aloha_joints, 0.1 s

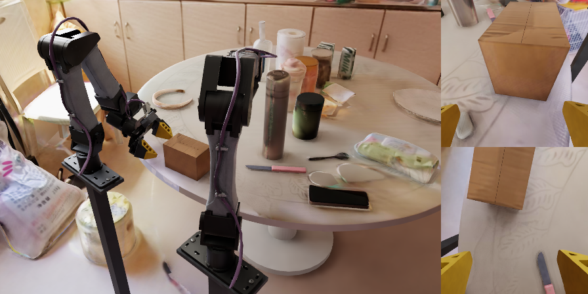R joints 30 98 81 -68 -20 -79, 255 -50 136, -11 33 -94, 94 33 1, 77. L joints 16 86 17 -16 68 84, 196 158 44, 30 -88 -36, -95 -32 -1, 92. Camera -427 -637 730, 61 54 -57, 66 -75 0
[0.285, 1.495, 0.301, -0.279, 1.194, 1.474, 0.99, 0.518, 1.713, 1.407, -1.189, -0.345, -1.374, 0.83]

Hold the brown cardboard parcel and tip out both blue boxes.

[0.255, 1.531, 0.231, -0.034, 1.302, 1.324, 1.00, 0.518, 1.713, 1.407, -1.189, -0.345, -1.374, 0.82]
